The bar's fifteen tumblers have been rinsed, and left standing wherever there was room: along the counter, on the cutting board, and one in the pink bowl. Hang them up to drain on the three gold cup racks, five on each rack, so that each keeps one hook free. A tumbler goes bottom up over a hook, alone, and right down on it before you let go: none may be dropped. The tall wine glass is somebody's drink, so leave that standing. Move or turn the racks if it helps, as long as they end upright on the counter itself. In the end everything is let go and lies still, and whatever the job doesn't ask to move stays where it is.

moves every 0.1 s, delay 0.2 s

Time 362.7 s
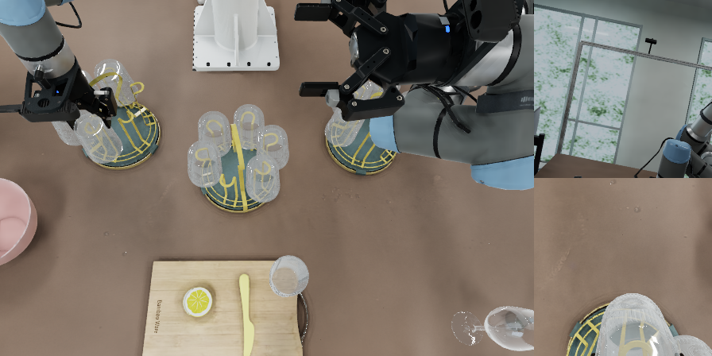C565 R416666351500600494401499490067 L508568318400500495495480598088

R500505500500501500514
R499506500500501500512
R498504501500501501512
R500500500500500500512
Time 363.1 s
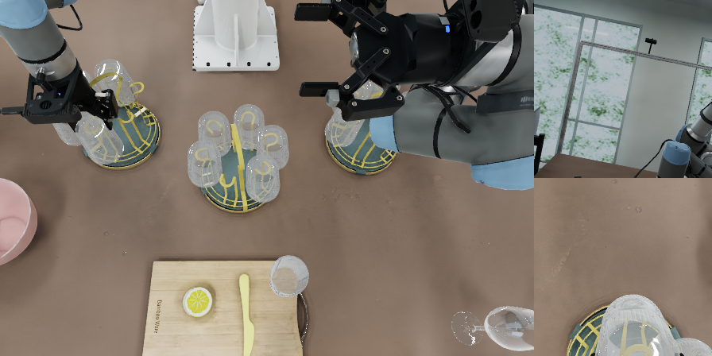C565 R416666350501600493401500490067 L508568318400500495495480598088

R500500500500500500512
R501504499
R501504499
R500504499
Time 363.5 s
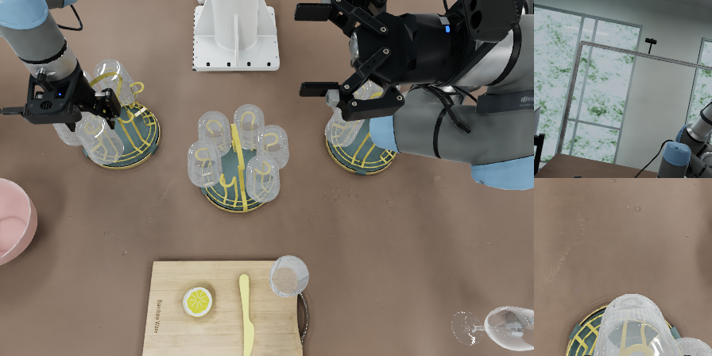C565 R416667351500600493401500490078 L508568318400500495495480598088

R500503500
R499502500
hold
hold
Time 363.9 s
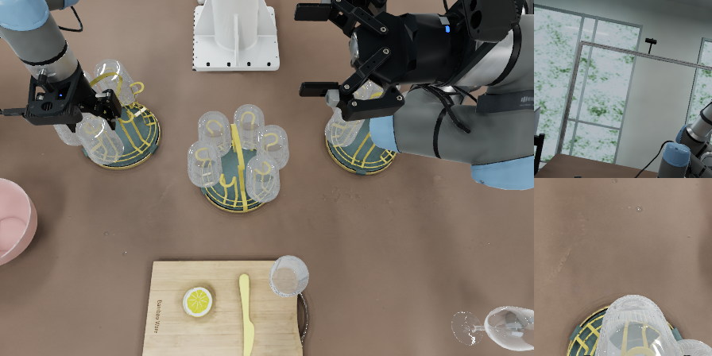C565 R416667351501600493401500490078 L508568318400500495495480598088

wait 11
R501494500500500500505
R501488500500500500505
R500482499500500500505
R500478499500500500505
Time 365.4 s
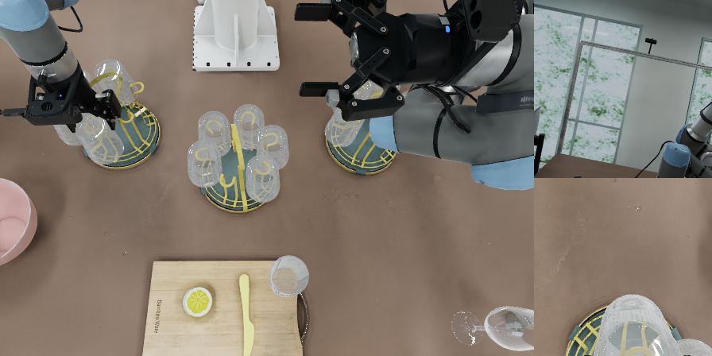C565 R416667351501600493401500490078 L508568318400500495495480598088

R500476499
R500476499
R500476499
R500475499
